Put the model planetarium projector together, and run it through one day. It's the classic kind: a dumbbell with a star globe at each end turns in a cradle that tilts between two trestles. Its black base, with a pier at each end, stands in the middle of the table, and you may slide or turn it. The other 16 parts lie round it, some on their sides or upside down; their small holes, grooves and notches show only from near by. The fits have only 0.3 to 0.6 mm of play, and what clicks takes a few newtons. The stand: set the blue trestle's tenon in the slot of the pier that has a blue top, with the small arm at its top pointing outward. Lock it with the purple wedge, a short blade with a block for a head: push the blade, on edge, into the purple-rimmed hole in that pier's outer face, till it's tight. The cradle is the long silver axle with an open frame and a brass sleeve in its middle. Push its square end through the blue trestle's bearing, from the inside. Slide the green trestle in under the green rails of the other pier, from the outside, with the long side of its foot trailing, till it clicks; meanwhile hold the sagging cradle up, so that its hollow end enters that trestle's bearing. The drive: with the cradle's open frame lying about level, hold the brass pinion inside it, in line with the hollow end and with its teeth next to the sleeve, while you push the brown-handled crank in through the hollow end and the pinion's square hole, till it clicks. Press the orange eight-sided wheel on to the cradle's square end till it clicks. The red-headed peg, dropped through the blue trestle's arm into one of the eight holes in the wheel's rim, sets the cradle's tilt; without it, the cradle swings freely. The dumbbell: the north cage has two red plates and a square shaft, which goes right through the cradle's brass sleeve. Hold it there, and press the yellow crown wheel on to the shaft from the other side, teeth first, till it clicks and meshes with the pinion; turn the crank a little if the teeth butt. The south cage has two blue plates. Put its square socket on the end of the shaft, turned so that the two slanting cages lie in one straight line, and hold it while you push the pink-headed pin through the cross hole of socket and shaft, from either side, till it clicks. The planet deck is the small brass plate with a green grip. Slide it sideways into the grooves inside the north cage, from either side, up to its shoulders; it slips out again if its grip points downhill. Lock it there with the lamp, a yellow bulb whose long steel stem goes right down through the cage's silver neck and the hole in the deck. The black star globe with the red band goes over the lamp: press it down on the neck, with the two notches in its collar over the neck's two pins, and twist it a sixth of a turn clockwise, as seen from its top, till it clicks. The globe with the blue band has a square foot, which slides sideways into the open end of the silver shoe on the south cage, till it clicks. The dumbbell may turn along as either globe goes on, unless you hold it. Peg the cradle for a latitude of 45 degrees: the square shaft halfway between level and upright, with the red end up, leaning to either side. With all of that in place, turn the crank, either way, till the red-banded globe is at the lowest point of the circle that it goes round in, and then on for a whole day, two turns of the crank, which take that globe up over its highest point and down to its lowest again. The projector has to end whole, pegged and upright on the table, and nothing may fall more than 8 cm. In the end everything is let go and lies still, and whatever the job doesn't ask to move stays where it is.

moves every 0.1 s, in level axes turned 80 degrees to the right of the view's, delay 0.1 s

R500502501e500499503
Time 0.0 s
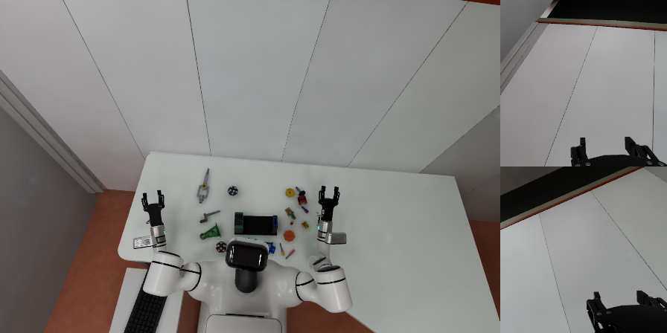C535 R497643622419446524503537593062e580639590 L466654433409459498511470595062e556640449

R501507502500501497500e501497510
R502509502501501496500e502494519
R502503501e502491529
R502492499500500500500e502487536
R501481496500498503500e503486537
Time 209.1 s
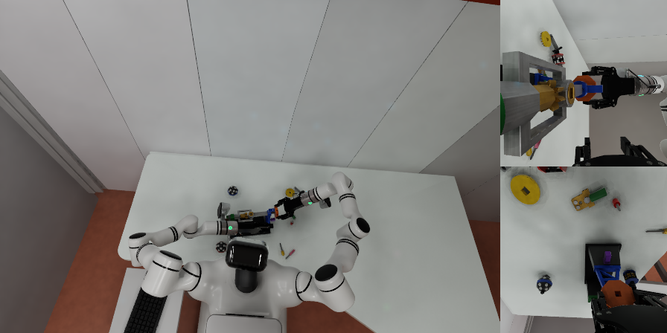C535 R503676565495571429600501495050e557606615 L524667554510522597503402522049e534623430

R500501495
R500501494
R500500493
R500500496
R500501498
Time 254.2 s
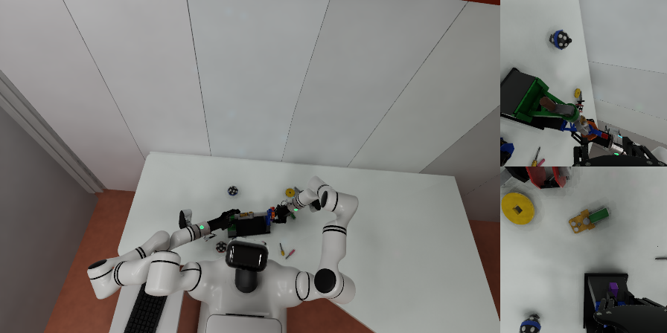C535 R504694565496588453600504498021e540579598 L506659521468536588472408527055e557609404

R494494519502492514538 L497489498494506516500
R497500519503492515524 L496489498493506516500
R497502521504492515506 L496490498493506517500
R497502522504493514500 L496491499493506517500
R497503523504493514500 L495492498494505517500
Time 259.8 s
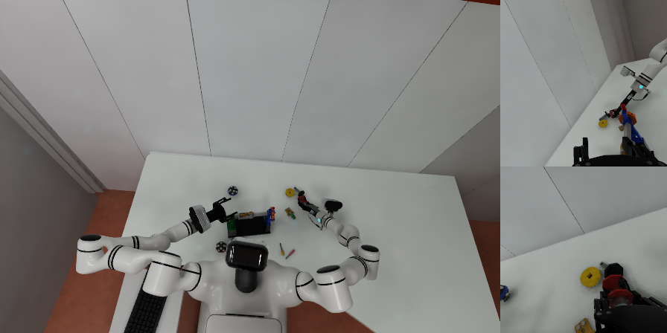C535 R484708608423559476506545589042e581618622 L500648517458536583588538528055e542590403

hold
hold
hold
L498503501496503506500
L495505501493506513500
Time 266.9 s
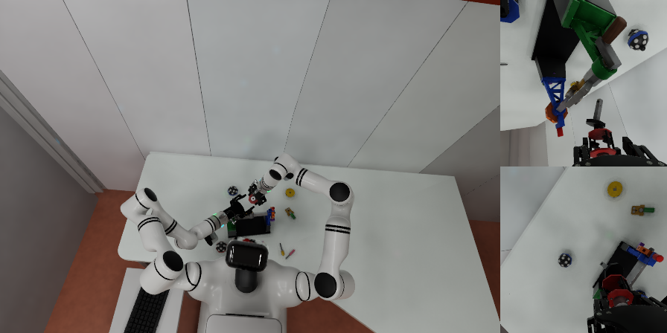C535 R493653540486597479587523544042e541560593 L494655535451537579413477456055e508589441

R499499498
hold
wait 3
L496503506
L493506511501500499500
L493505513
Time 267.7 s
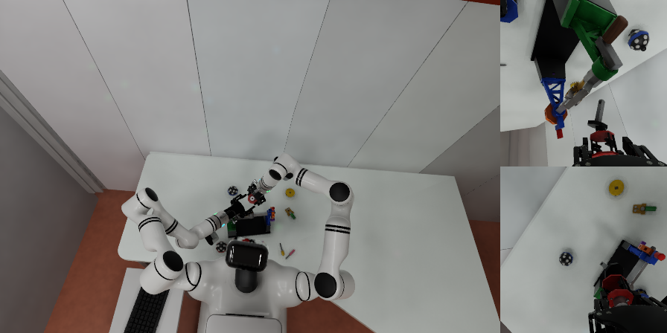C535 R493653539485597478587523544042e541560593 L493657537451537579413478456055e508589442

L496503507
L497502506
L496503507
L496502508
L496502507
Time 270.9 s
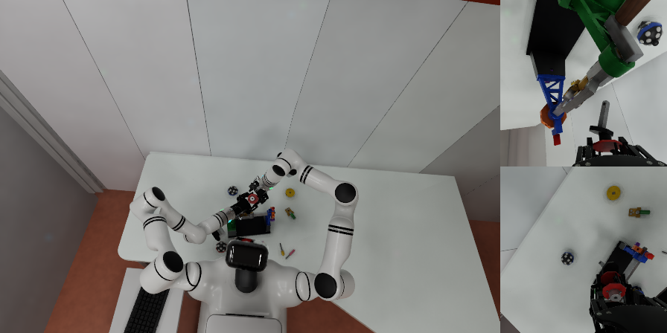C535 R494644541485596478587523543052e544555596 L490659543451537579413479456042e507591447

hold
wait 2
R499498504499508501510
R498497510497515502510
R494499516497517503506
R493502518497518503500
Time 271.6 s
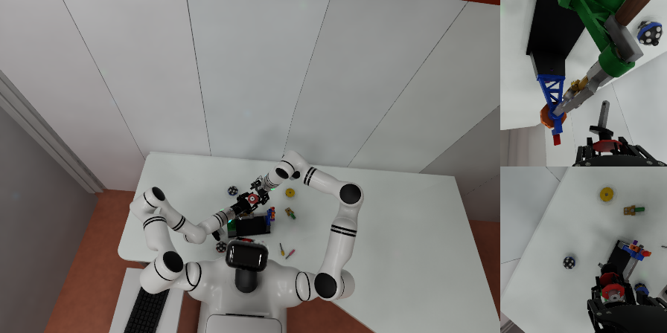C535 R493643544479595478593526526061e547553599 L490659543451537579413479456042e507591447

R494506518497517503500
R493508520496517503500
R493511522495517502500
R493513522495517502500
R493516523495517503500
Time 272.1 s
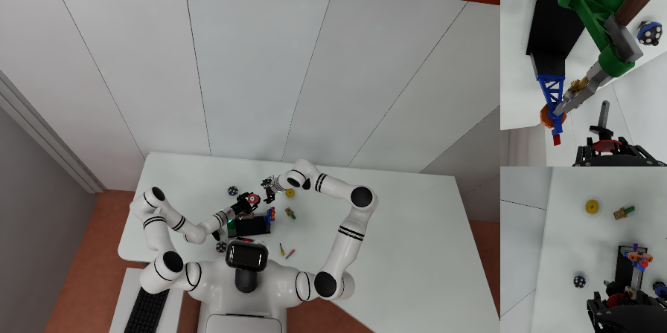C535 R490648554469593479595530493061e551552606 L490659543451537579413479456042e507591447

R492516523495516503500
R492519525494516502500
R492520525493517503500
R494523526494517503500e503502505
R493523524494515503500e500503502
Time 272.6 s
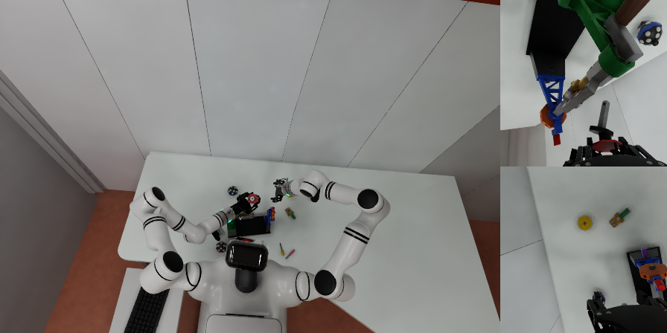C535 R486659567458589482585532459061e554554611 L490659543451537579413479456042e507591447

R492523521493514503500
R494525521492514503500
R498517513496508501500
R498518513496507501500
R494522517492513503500
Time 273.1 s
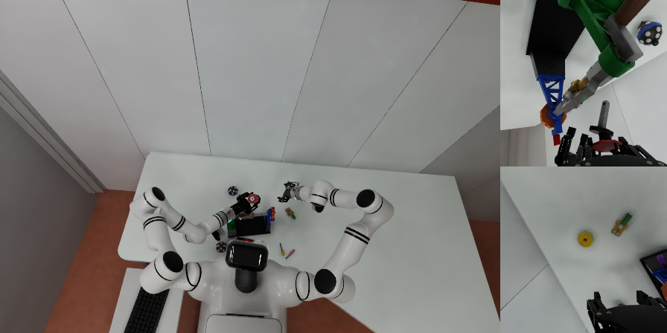C535 R482668576449584482571529436061e554560615 L490659543451537579413479456042e507591447

R500520516496508501500
R501523517496508500500
R495525518492513502500
R502523516495509500500
R503525516495509500500
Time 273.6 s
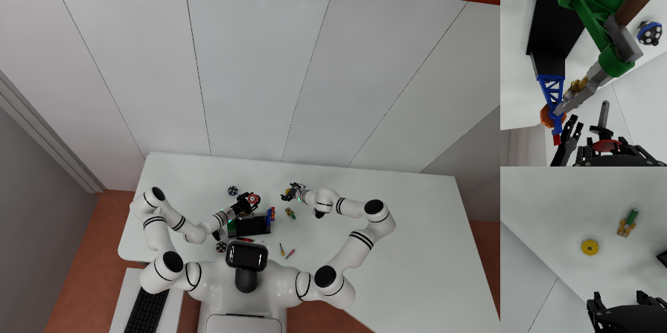C535 R480679585444581483557524422061e559577623 L490659543451537579413479456042e507591447

R495525516491513503500
R500535521490515502500
R502536520490515501500
R501532514489513501500
R501527510490511501500
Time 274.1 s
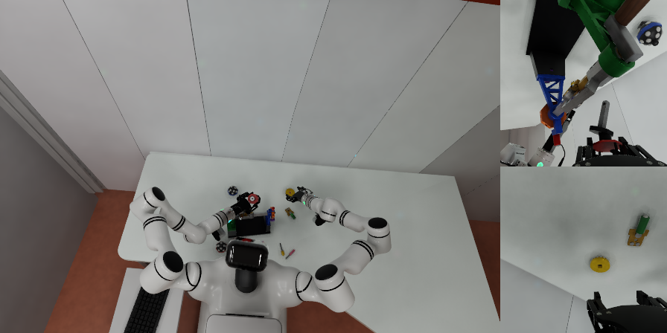C535 R476691595435575485535512407061e567595627 L490659543451537579413479456042e507591447

R500520506492509501500
R499517502495506501500
R498514500496504501500
R498512498496503501500
R497510499497502501500
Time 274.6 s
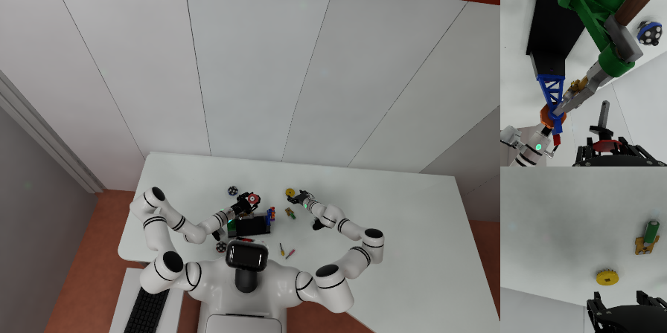C535 R475699598432572486524504403061e571606625 L490659543451537579413479456042e507591447

R498508498498502500500
R499507499
R498507499498502500500
R498507500498502501500
R499506497
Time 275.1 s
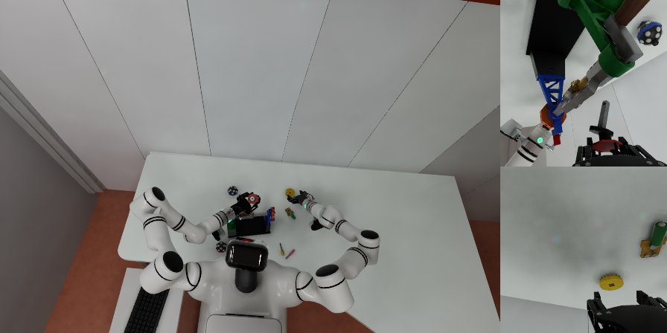C535 R473702598431571487520501402061e570609623 L490659543451537579413479456042e507591447

R500504498
hold
hold
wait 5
R494507499499500500500
R488512497
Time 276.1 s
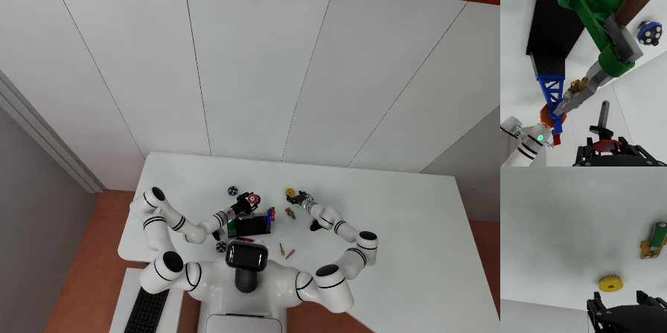C535 R473705598431571486520501402062e569611621 L490659543451537579413479456042e507591447

R485510494
R489507493
R492506496
R493506497
R493504496
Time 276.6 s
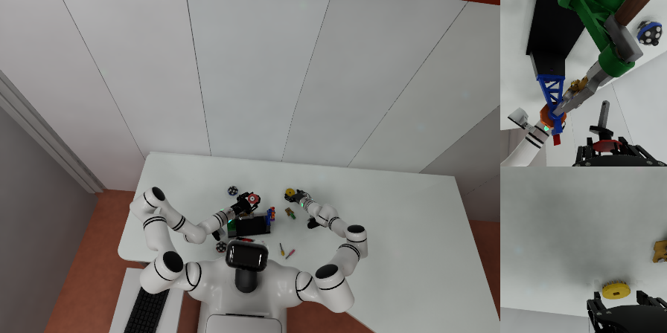C535 R468710597431571486520500402062e562612615 L490659543451537579413479456042e507591447

R494504496
R494504497
R495504498
R495503497
R496502498
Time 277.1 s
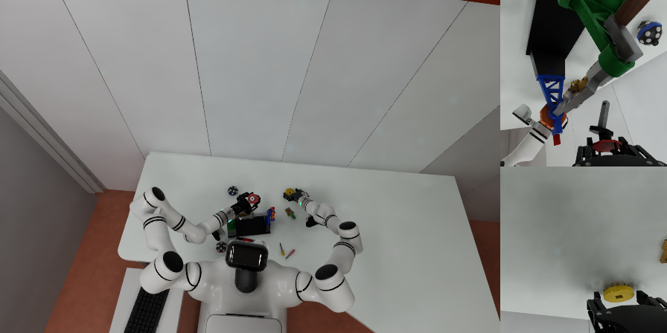C535 R465712596431571486520500402062e559613611 L490659543451537579413479456042e507591447

R498500498499500500460
R499500499499500500460
R500500500500500500460
R500500500500501500460
R500500500500501500460
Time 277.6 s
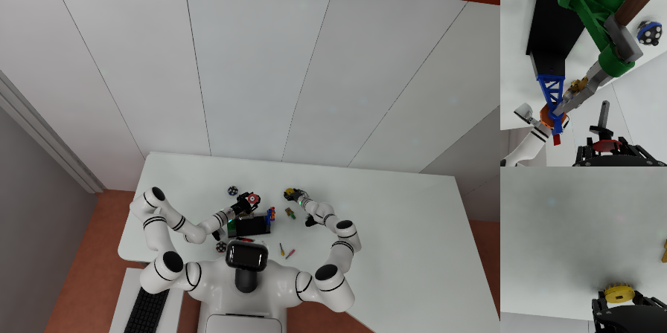C535 R465712595430570485520499402047e557613610 L490659543451537579413479456042e507591447

R501501501500500499460
hold
hold
hold
hold
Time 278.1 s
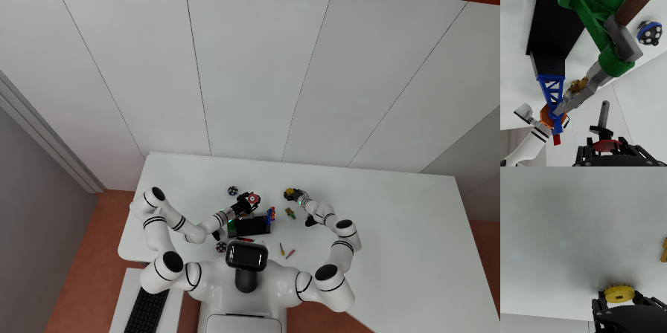C535 R465712596431571485520499402047e558613611 L490659543451537579413479456042e507591447

R500490500
R500480500
R513479506501504501490
R528486510501508500490
R535500512500508497490
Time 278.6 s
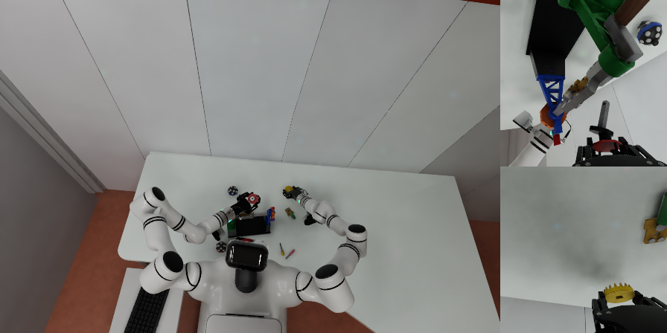C535 R469703594429569488516498401047e567614617 L490659543451537579413479456042e507591447

R535504511501506498490
R535501505500506499490
R540505504500507498490
R539504503500506499490
R539503502500505499490
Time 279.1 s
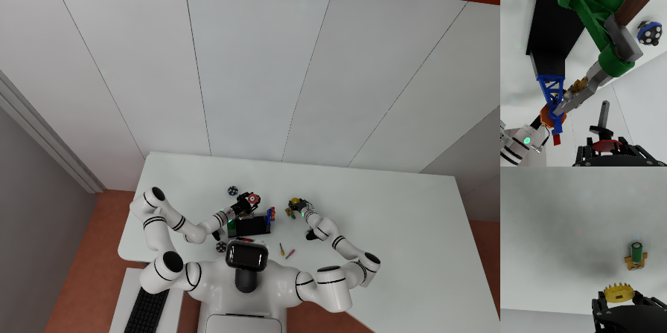C535 R486703597429571496505500400047e590623619 L490659543451537579413479456042e507591447

R539504503500506499490e547518484
R538503503500506500490e549519477
R538505500498507499490
R532504501499506499490
R523501501499504500490
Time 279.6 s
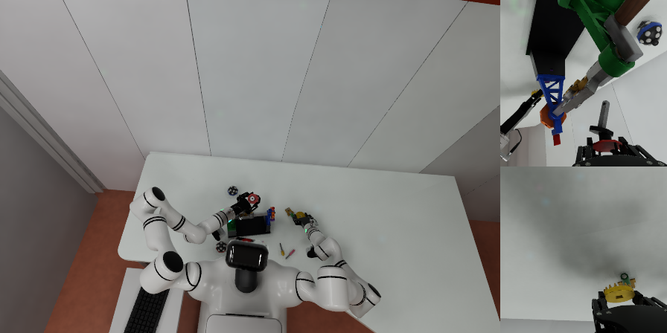C535 R504704599430571503496500400047e611630611 L490659543451537579413479456042e507591447

R517505500499504500490e523509476
R513508500500503500490e520512471
R512510495497504500490
R509507497498503500490
R506504499
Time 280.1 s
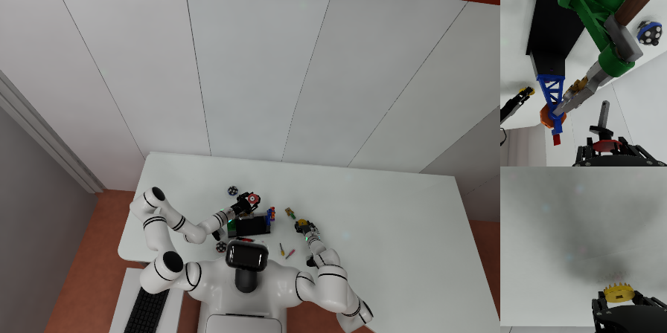C535 R511707599430571507490500400047e620633602 L490659543451537579413479456042e507591447

R505504499500501501490e508506481
R505504499500502501490e509507477
R506506496497503500490
R505504498
R503502500e504504484
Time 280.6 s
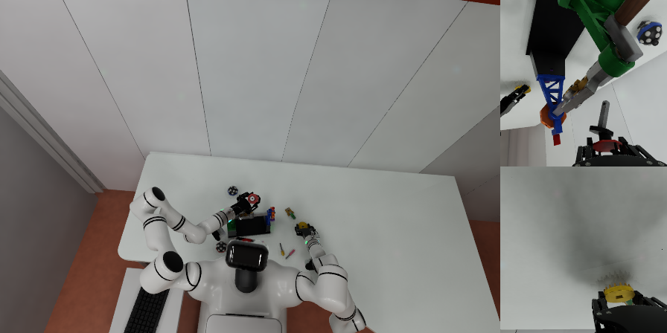C535 R514709600430571508488500401047e623635595 L490659543451537579413479456042e507591447

R502502499e503505485
R500502495497503500490
R500501497
hold
hold
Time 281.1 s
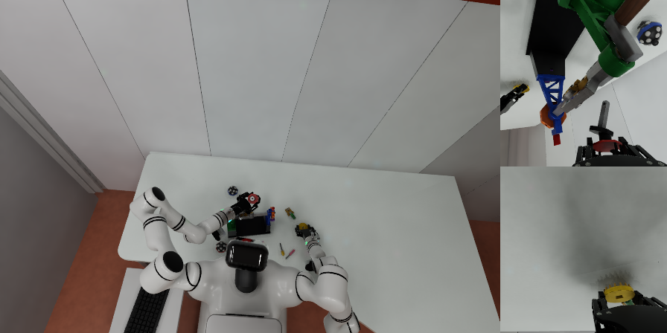C535 R514709600430571509487500401047e624636591 L490659543451537579413479456042e507591447

hold
R499502499
R499504499500499501490
R499506499
R500506500e499503491
R499504500e499504488
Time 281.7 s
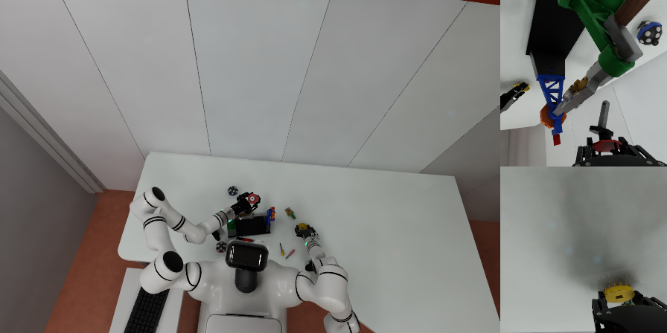C535 R514711600430570508489501401047e624636591 L490659543451537579413479456042e507591447

R499503498
R500503498
R501503500
R500502500
Re500501495
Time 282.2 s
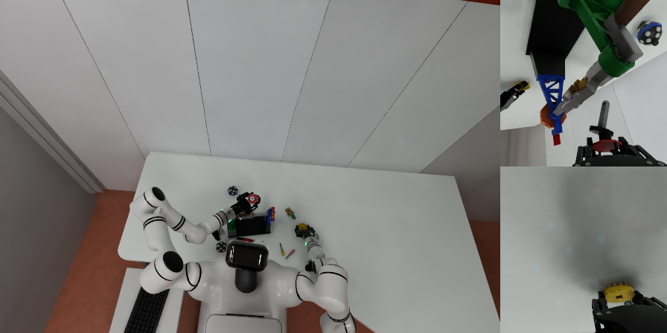C535 R514712600429570508488500401047e623637588 L490659543451537579413479456042e507591447

R501502499
R501502499
R501502499
R501502499
R500500500
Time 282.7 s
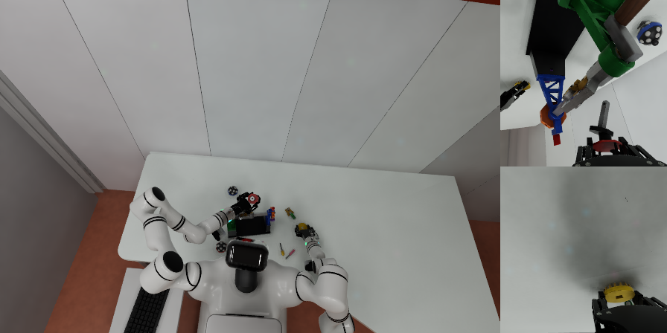C535 R514712600429570508488500401047e623637588 L490659543451537579413479456042e507591447

hold
hold
hold
hold
R500500500500500500514
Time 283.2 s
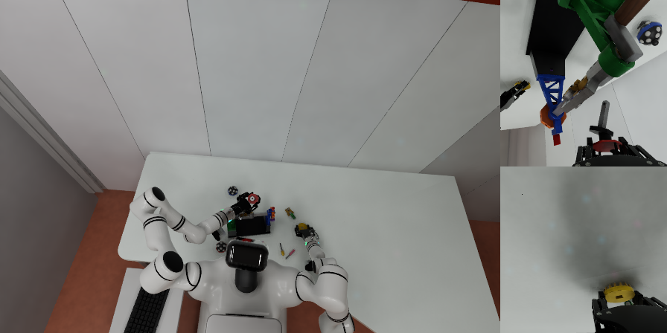C535 R514712599429570508488500401047e623637588 L490659543451537579413479456042e507591447

R500500500500500501511
R500500500500500501508
hold
hold
hold
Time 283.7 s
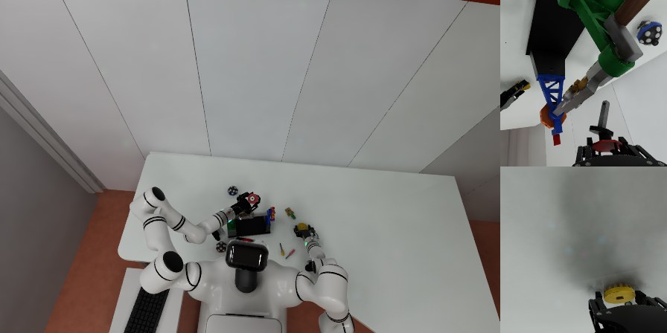C535 R514712600429570508488499401057e624637588 L490659543451537579413479456042e507591447

R505494499
R511489499
R518485500500497501500
R522484501500493503500
R518491507500489506500
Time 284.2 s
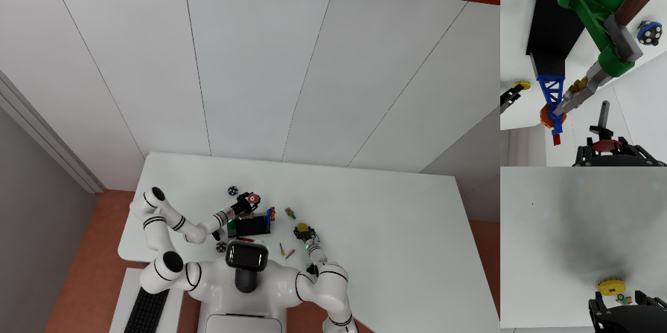C535 R519706598426568504493498400057e628632593 L490659543451537579413479456042e507591447

R511499509500487507500
R506501512502491505500
R502498511502493505500
R503499505500491507500
R503499509501490507500
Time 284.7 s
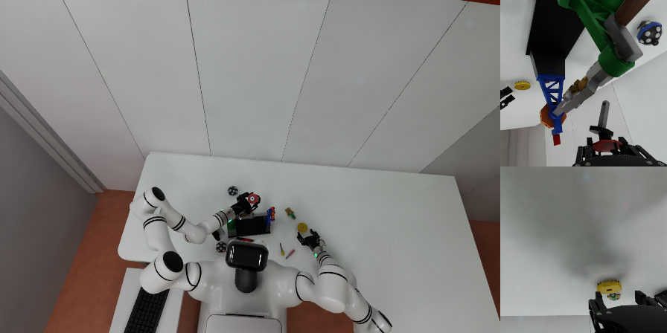C535 R524707599420559489512497401057e628621612 L490659543451537579413479456042e507591447

R500497509502494504500
R497497506501493507500
R499500502500489510500
R498499504502492506500e477498512
R495495500501497503500e488497507
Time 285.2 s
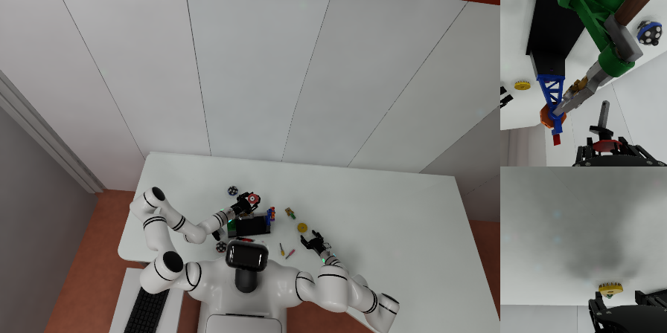C535 R524707601417551478526501403057e619618621 L490659543451537579413479456042e507591447

R496496501
R499499502
hold
hold
hold
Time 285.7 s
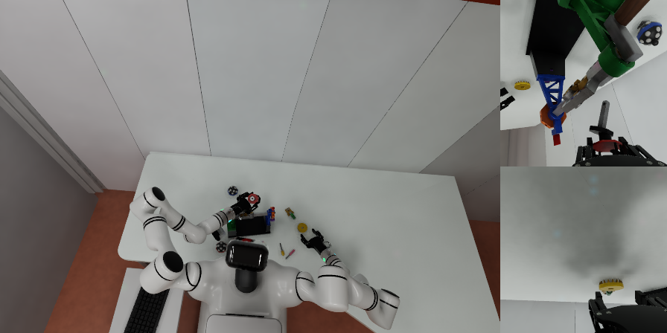C535 R524706602416550478526501403057e616618622 L490659543451537579413479456042e507591447

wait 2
R491505497
R484509495499499500500
R482508493
R486505494
R490505494
R492506496
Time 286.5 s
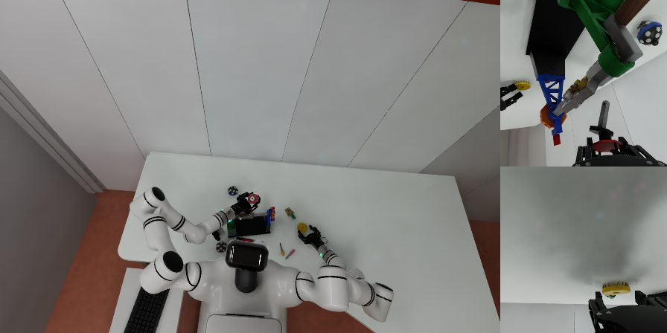C535 R517710600416549477527500404057e611621621 L490659543451537579413479456042e507591447

R493505496
R493503496
R494504497
R494504497
R494503497
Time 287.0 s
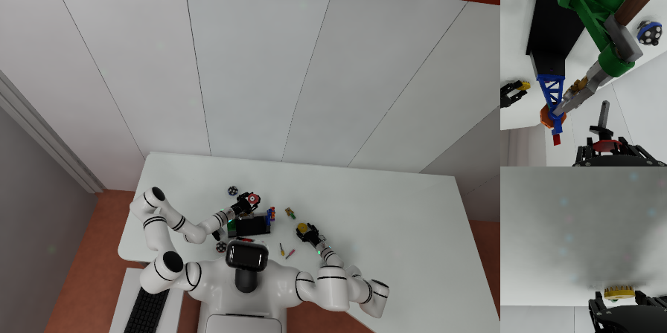C535 R514712599416550477527500404057e608623620 L490659543451537579413479456042e507591447

R496502497
R499501498500500499460
R500501498500500499460
R500500500500501500460
R500500501500501500460
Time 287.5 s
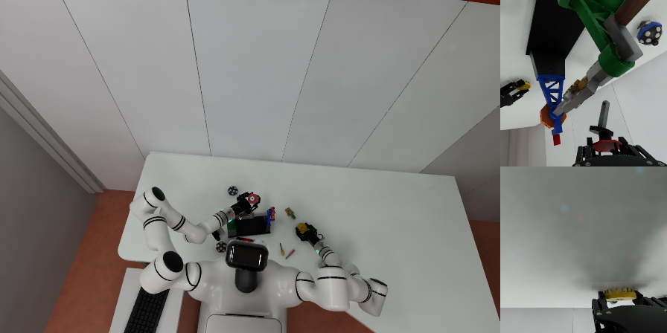C535 R513713599417550477527500404048e607624620 L490659543451537579413479456042e507591447

R500500500499500500460
hold
hold
hold
hold
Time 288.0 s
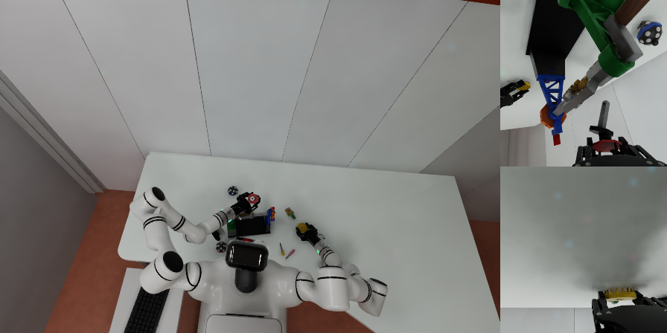C535 R513713599417550477527499404048e608623620 L490659543451537579413479456042e507590446

R500490500 L499500499501500493490
R500479500 L498501498503500486490
R502478507506497503490 L495499497503499484490
R506484512511492505490 L495499497502499484490
R507489509512490506490 L494498497502499484490
R504490506513490507490 L494499496502499484490
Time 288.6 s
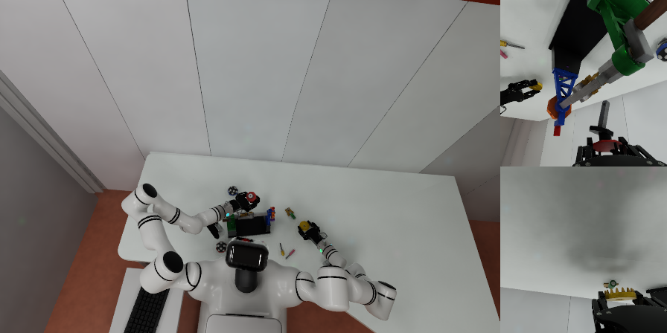C535 R514703600416547474536513408048e611618623 L488660542463546581412509454042e508583441

R504492502513490507490 L494500495501498484490
R504493502513490507490 L494501494500498484490
R504494500513490507490 L494500494500498484490
R504494498513490508490 L494500494500497484490
R504495496513491508490 L494501494500497484490
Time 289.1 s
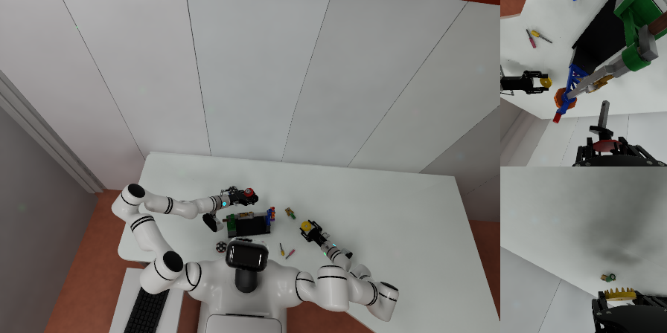C535 R516700600415543469549541423048e612618623 L486659540475554580421536451042e510579434

R503495493513491508490 L494501494499497484490
R503495491512491508490 L495503492498496483490
R503495491512491509490 L497502494499496482490
R503495489512491509490 L497501495499496482490
R502495487512491508490e498501500 L498501496499495482490
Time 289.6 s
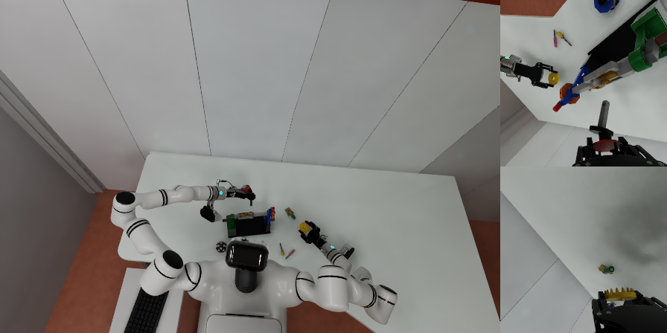C535 R518697596415538464552566446048e614619622 L483659537487561578439557445042e512584430

R502496486512492509490e498501500 L498500498498495483490
R501494487512492509490 L498500499497496483490
R501495485512492509490 L499499500497496483490
R502495483512492510490 L502500500497496483490
R502496481512493510490 L508504500499498490490
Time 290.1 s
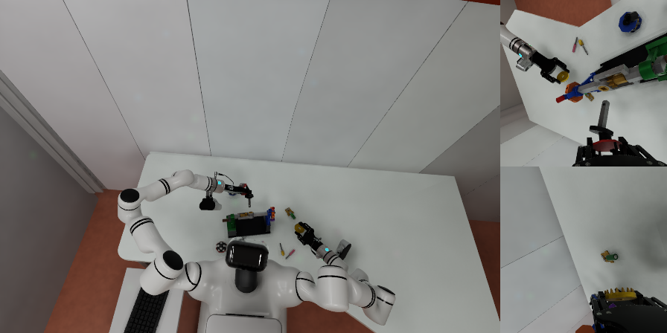C535 R519695588415532459545585473048e614621621 L481660535500568574465569437042e511584433

R502497482512493509490 L512508501500499496490
R502497480512493509490e496503499 L509507500
R501497480512493510490e494503499 L503503500
R498495480511493510490
R499496479512493510490
